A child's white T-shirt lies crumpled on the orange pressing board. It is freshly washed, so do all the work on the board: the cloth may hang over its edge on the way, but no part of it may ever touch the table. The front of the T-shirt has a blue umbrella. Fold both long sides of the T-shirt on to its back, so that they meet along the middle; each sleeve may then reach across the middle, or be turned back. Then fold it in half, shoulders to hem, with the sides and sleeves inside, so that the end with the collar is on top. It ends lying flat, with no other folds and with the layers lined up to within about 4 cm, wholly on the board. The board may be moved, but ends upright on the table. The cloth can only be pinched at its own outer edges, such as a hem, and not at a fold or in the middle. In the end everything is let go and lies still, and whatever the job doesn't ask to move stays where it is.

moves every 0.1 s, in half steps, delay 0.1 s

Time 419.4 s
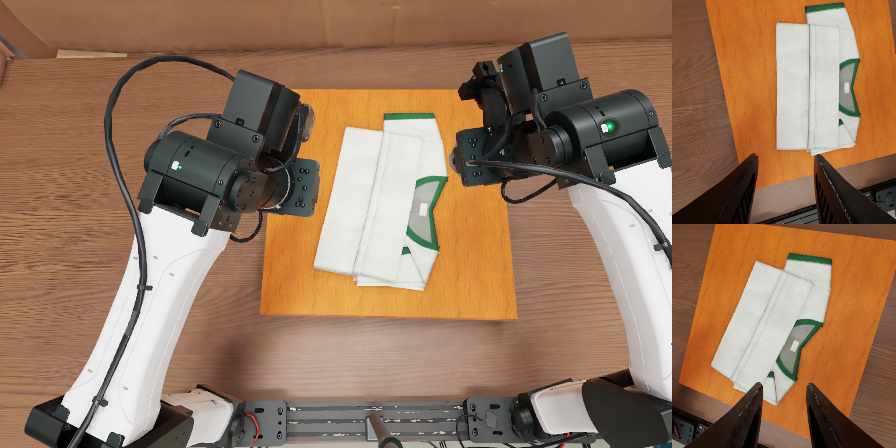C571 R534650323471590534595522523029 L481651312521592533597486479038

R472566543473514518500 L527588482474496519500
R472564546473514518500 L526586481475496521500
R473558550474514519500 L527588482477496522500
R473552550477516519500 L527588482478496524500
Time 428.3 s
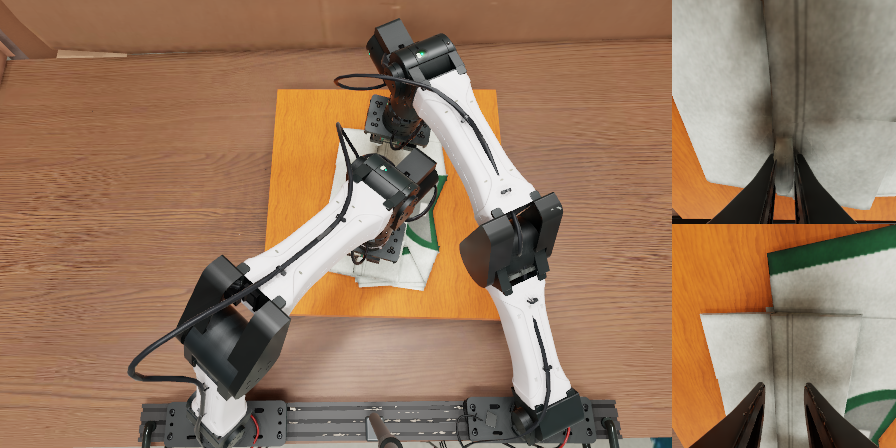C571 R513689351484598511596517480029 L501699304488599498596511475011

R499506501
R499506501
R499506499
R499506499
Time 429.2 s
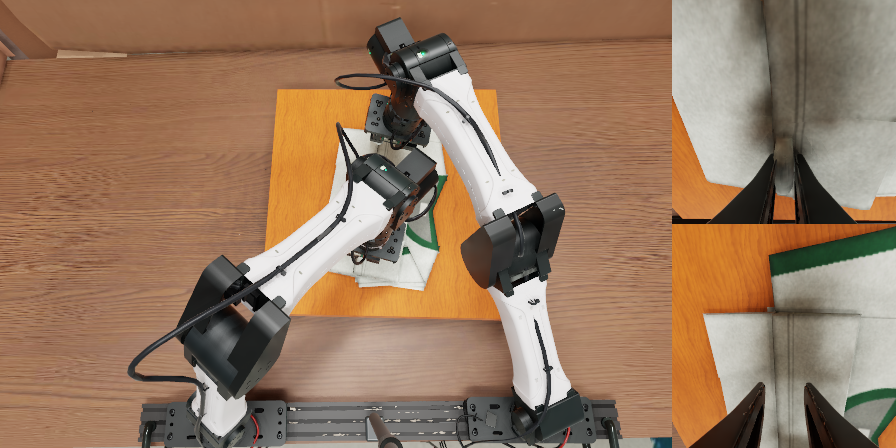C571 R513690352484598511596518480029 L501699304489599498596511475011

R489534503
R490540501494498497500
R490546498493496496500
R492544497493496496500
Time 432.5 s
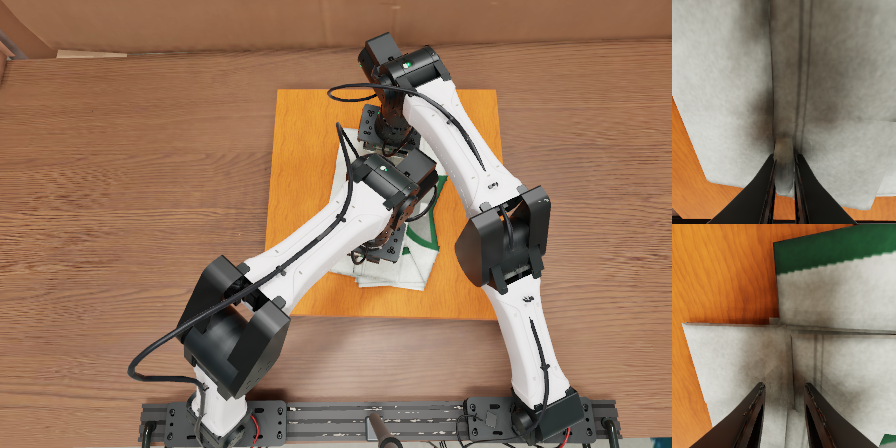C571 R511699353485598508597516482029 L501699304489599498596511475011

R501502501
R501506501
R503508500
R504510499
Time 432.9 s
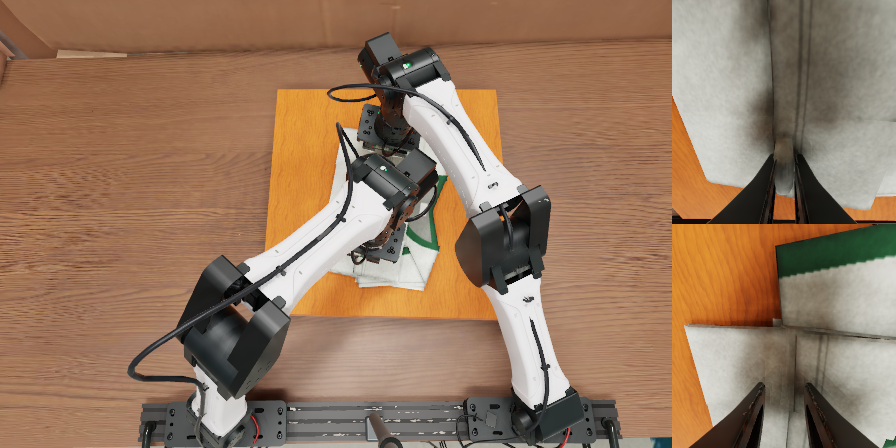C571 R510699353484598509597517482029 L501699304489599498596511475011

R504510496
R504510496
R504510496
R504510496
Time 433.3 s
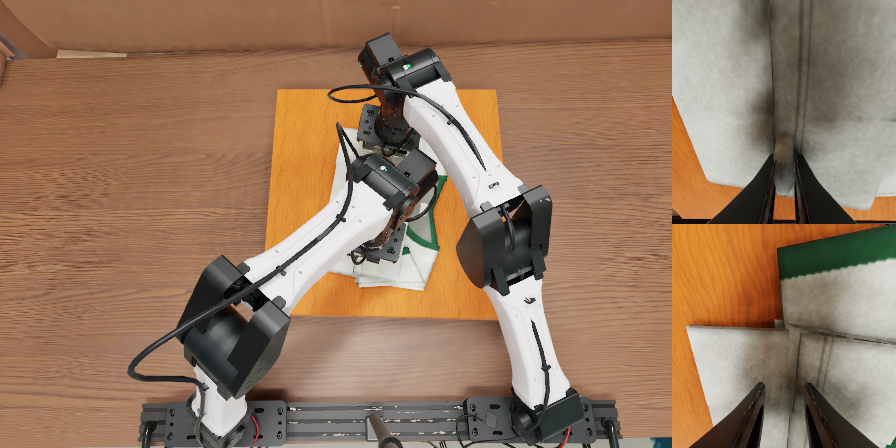C571 R510699353484598510597518482029 L501699304489599498596511475011

R504510496497502497471
R506510497497502497471
R503508497499502499489
R503508497499502499489
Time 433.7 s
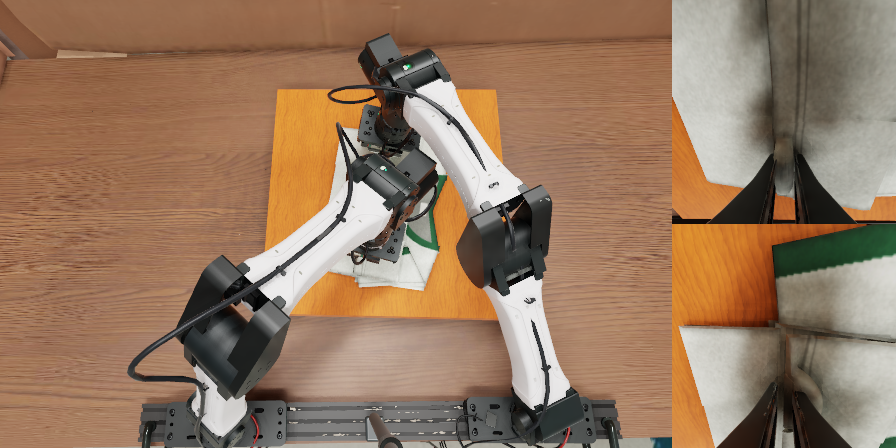C571 R510699353485598510597517482012 L501699304489599498596511475011

R503506497499502499489
R503506497
R503506497
R503506497
R503506497
R503506497
R503506497
R503506497
R503506497
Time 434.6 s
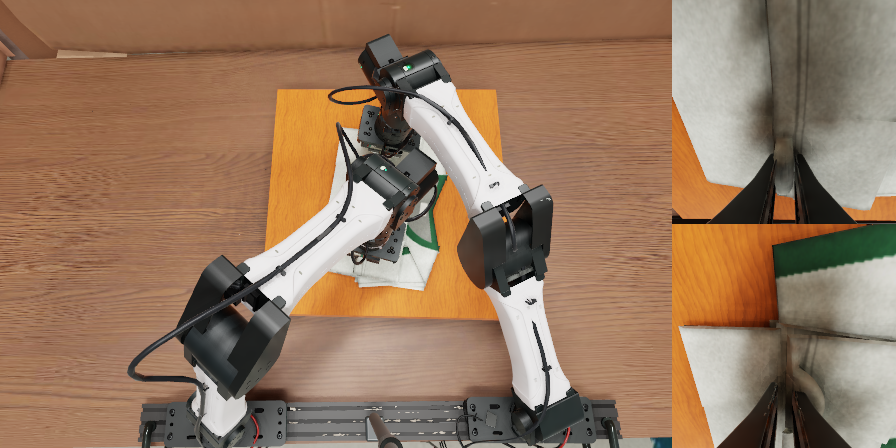C571 R510700353484598510597517482012 L501699304489599498596511475011

R503506497
R503506497
R503506497
R503506497
R503506497
R503496497498502504490 L499492501500500503490
R503488497498502510490 L497482500503500506490
R500472497500502517490 L500468503505500509490
R497456497502500526490 L503456511510500510490
R500448500504500527490 L508454517514500509490
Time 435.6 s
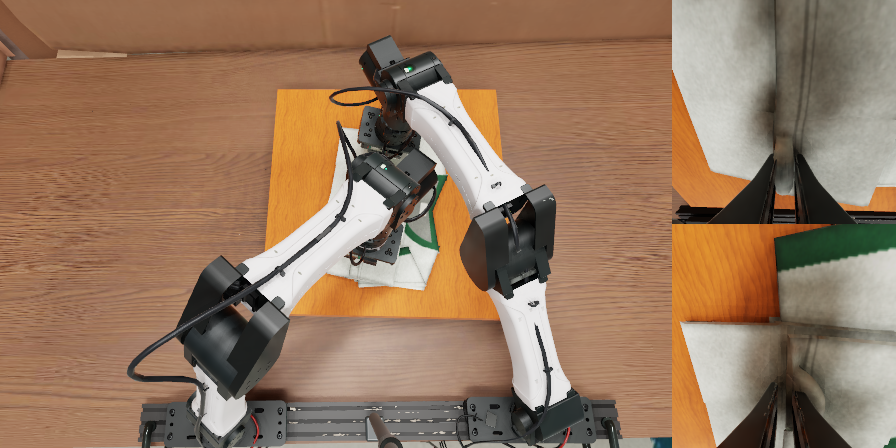C571 R510699352481598510596521482012 L499696303484599497596514474011

R500440500506500527490 L510462516514498509490
R500442503507500521490 L508478514511498506490
R498444504507500516490 L512484519511498500490
R500446508508500512490 L512488519510498499490
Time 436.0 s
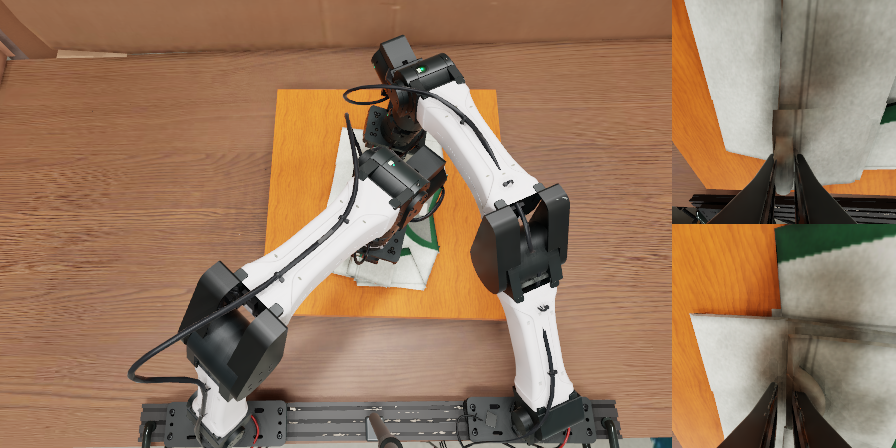C571 R510699351473596508594528482012 L499692302481598499595518474011

R501446510510500510490 L511488517508498500490
R503448511511502509490 L511490517508498500490
R504448510511502509490 L512490519510498499490
R503450509510502507490 L511492514507498499490
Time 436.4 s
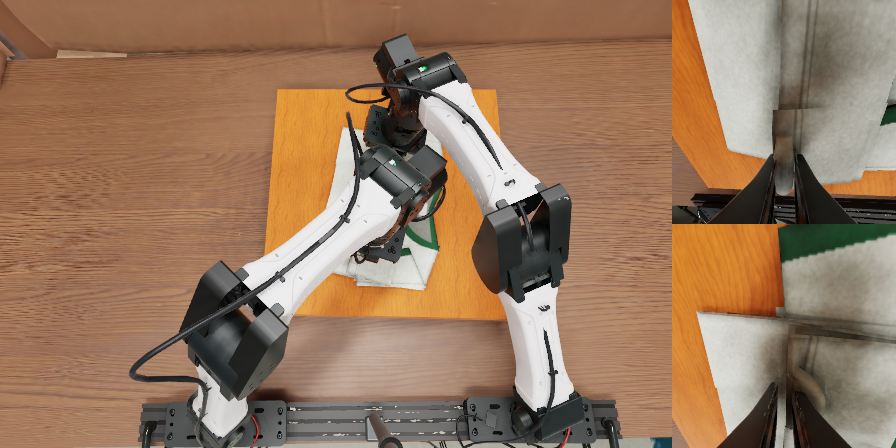C571 R510698351472596508594529482012 L499692303480598500595519474011

R498462507508500506490 L505496509
R498476507506500503490 L503502503
R500486506 L500506500
R501490504 L499506499
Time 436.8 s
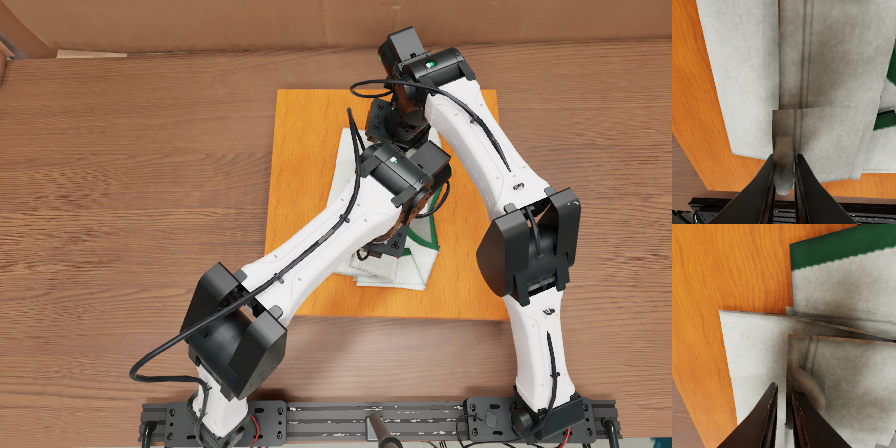C571 R510693352469595511593532483012 L500690305481598503595519476011

R501494501 L500506497
R501494501 L500504497
R501494501
R501494501
R501496501
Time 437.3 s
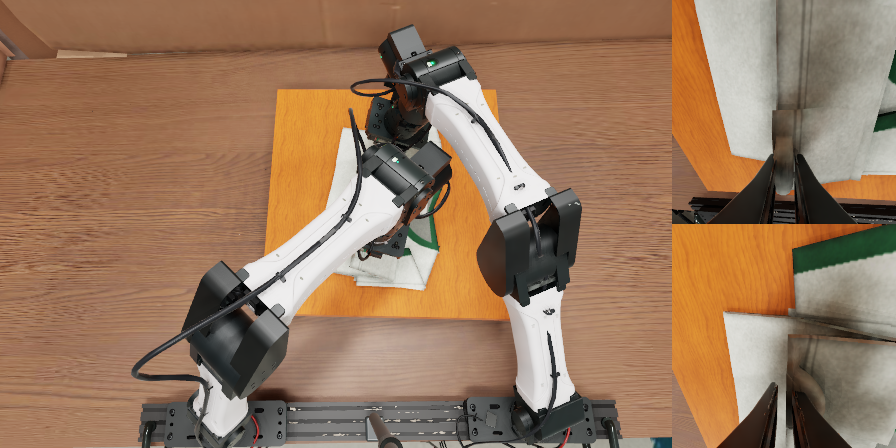C571 R510693352469594511593533483012 L500691305481598502595519476011

hold
hold
hold
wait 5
L500520497496500493490
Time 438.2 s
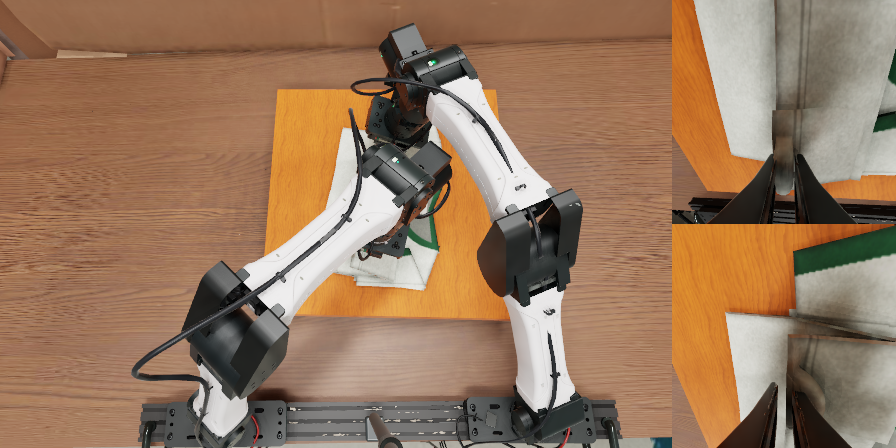C571 R510692352469594512593533483012 L500691305481598502595519476011

L502538496495500486490
R500508500500500497490 L497538491489500474490
R500516500499502496490 L495522491488502464490
R500528500497502491490 L492498494487502454490
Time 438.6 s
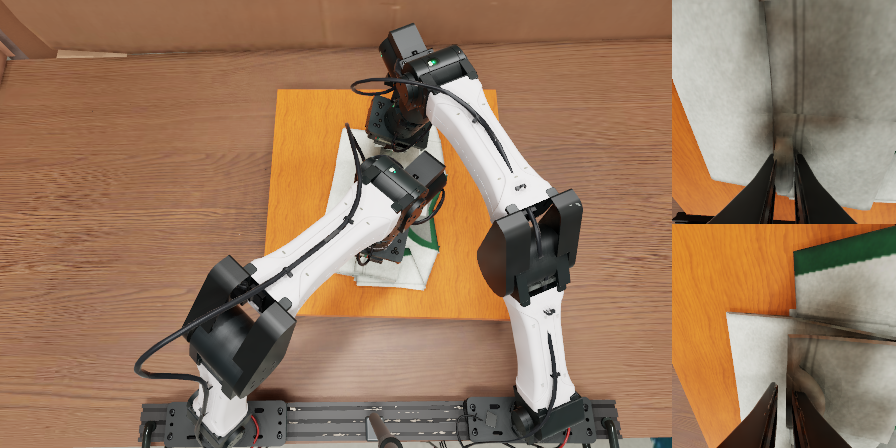C571 R510692352469594512593533483012 L501699305490599501597510476011

R500540500497502489490 L493498493486502453490
R499546501496502487490 L497498489483504453490
R497554500496502487490 L500498486483506453490
R496552498495502489523 L502496484487506466490
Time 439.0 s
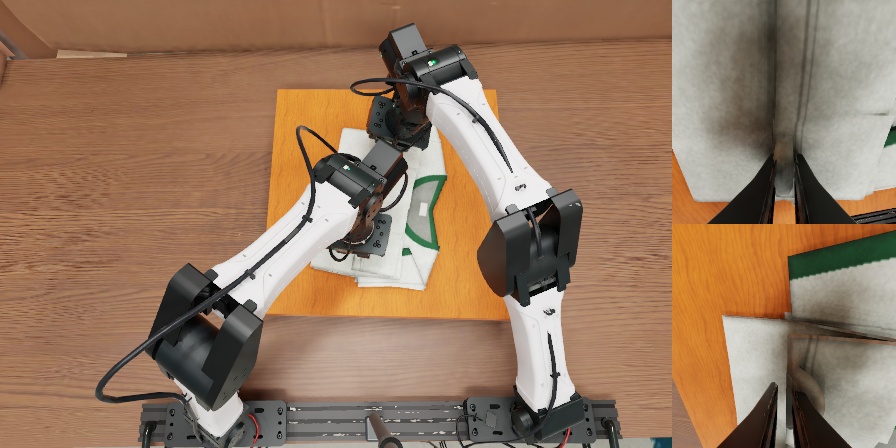C571 R511692353471595513594531483012 L500700306510599497597490478011

R497552497493502490523 L502494484491506479490
R496552493490502493517 L502494484493506487490
R493552493490502493500 L499494490496504493490
R493552493490502493500 L494494494497504494490
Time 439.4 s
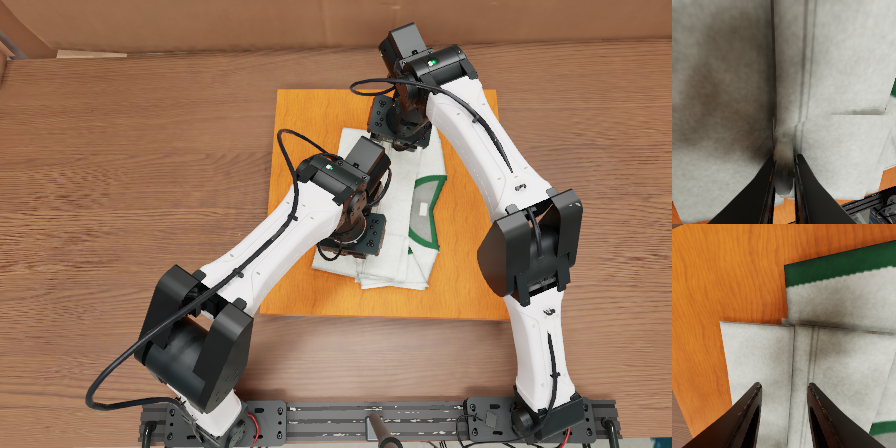C571 R512692354473595515594530483033 L501700304520598492595478477011

R493552493492502494500 L493494496
R493548493492500494500 L493494496
R496538490490500496500 L494492497
R499524493494500497500 L497494500
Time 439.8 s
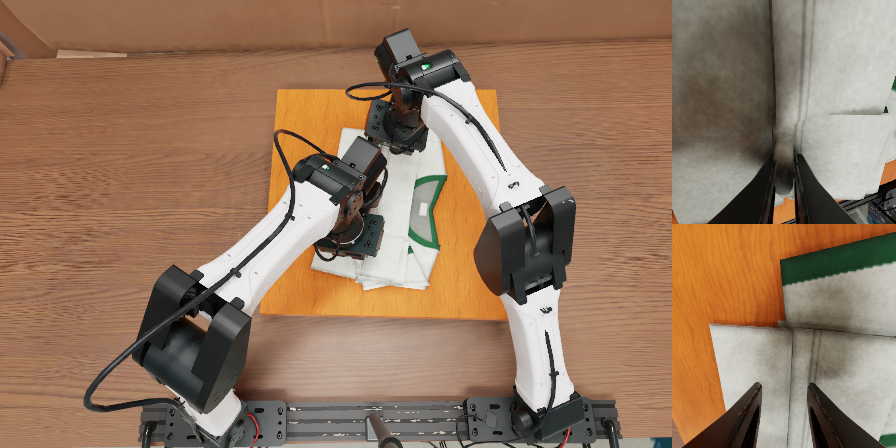C571 R511698354475596512594527482033 L501700304522597491594477476011

R502508496 L499494501
R502492496500500497500 L499494501
R502482496499500496500 L500494500
R502480496 L501494501
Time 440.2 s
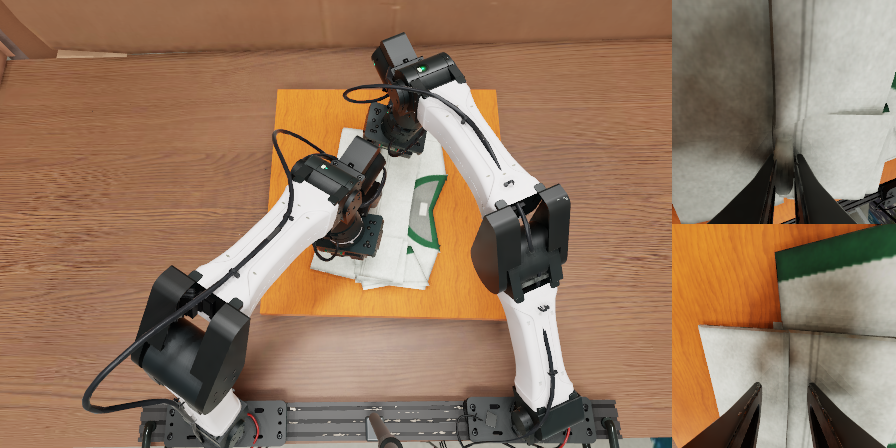C571 R511698353476597511595525481033 L501700304522597491594476476011

R498472504506500492500 L501496501
R500468508510502490500 L501496501
R501462510512502489500
R503464509512502489500
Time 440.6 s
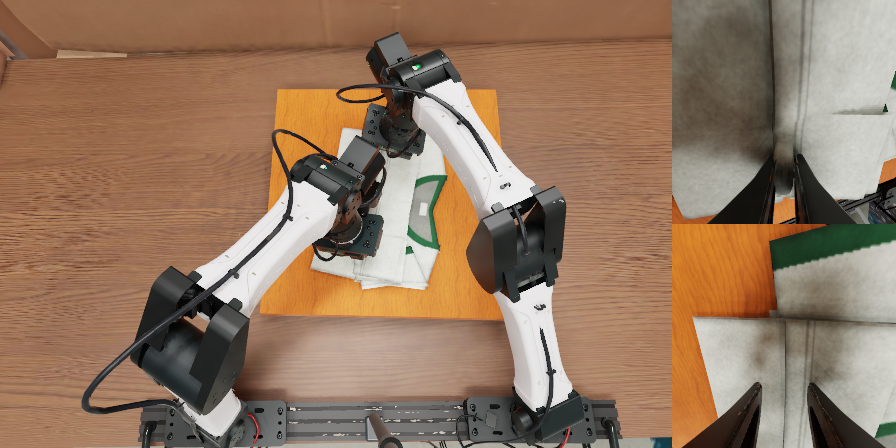C571 R511696351482598510596520481033 L501699304522597491594476476011

R504464513512502489500
R504468510512502486500
R504468510513502485500
R504474510512502489500
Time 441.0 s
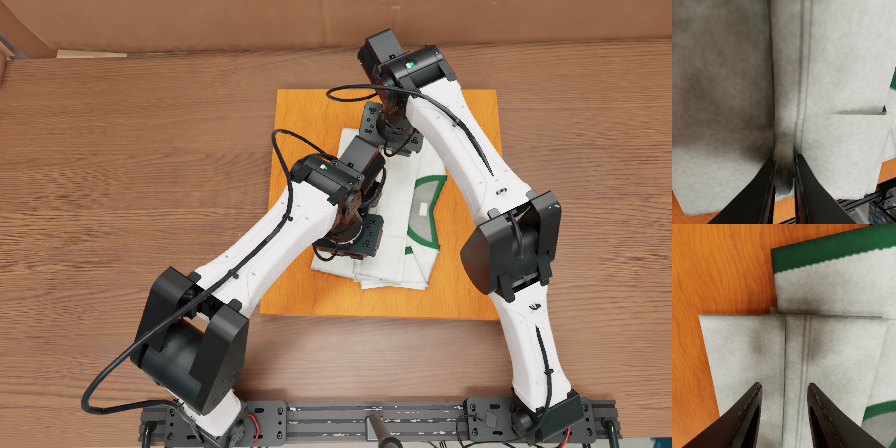C571 R511693351488598513597514481033 L501699304522597491594476476011

R504478510510502493500
R505482511507502496500
R504484510507500499500
R500484508506500500500
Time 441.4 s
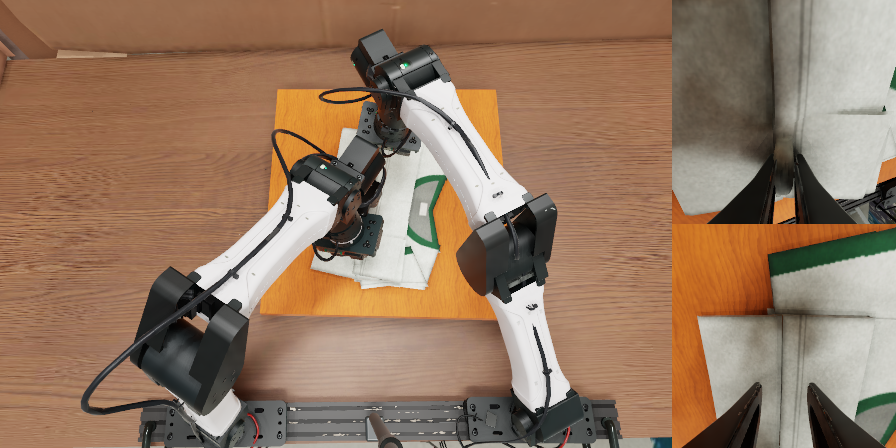C571 R512692351493599515598510481033 L501699304522597491594476476011

R500486506
R500486506
R497490506
R500496503
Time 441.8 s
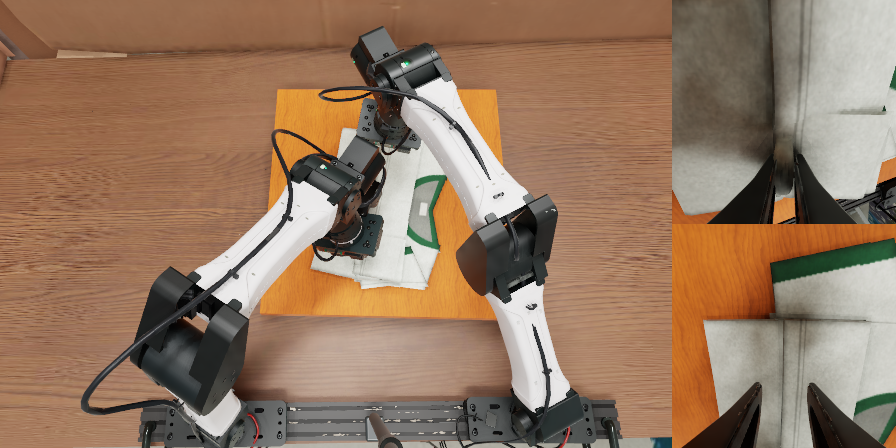C571 R512691352493598517598511481033 L501699304522597491594476476011

hold
hold
hold
hold
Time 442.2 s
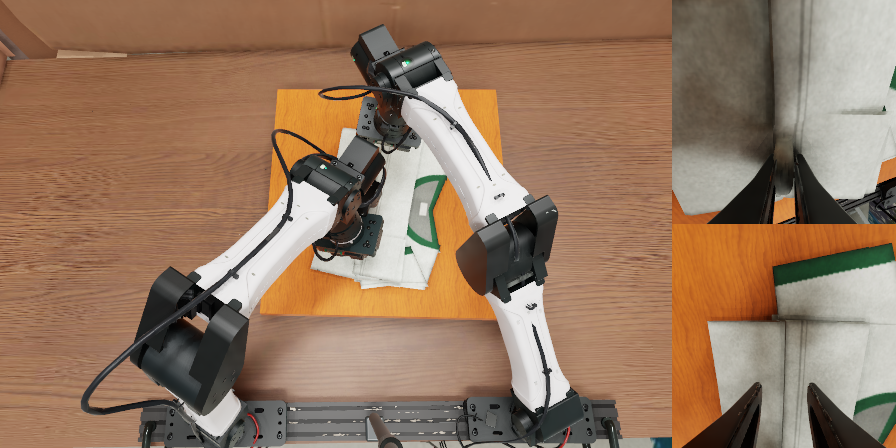C571 R512690353493598518598511481033 L501699304522597491594476476011

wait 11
R503514500497500500500
R503528500496502498500
R504536496492502497500
R504542496492502497500
R503542497492502497500
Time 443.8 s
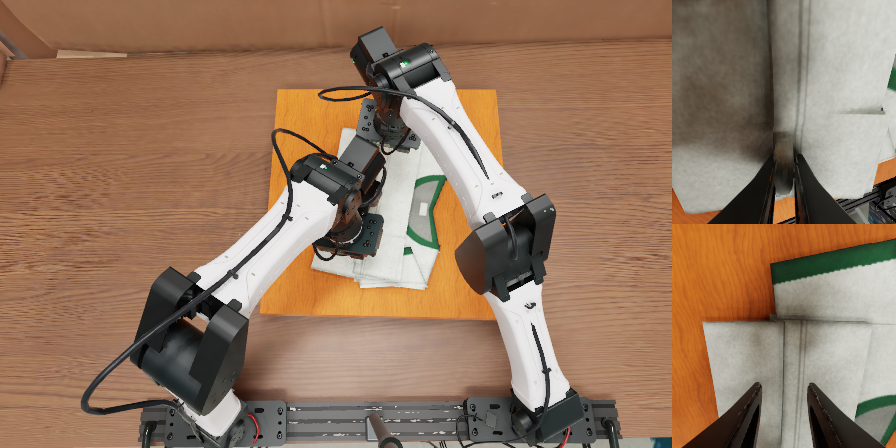C571 R512693352494599516598510481033 L501699304522597491594476476011

R502538496494502497500
R503536497494502497500
R504530496494502497500
R503528497
